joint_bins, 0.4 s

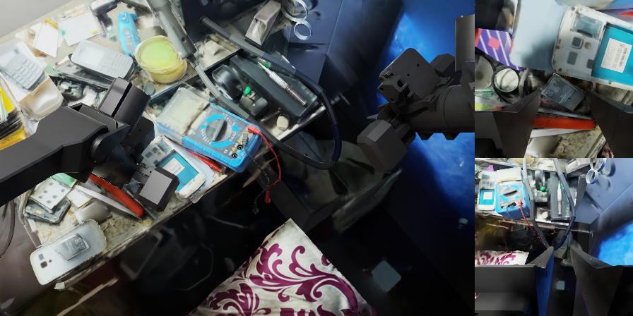R joints 11 107 95 -54 -23 -39, 421 -155 164, 30 47 -83, 83 -56 -1, 21. L joints -16 98 58 -41 0 2, 307 218 16, 15 -5 -99, -32 -95 0, 57. Camera 61 -9 785, 38 7 -92, 18 -98 0

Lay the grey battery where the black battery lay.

128 128 128 128 128 128 63 127 104 135 104 123 97 151
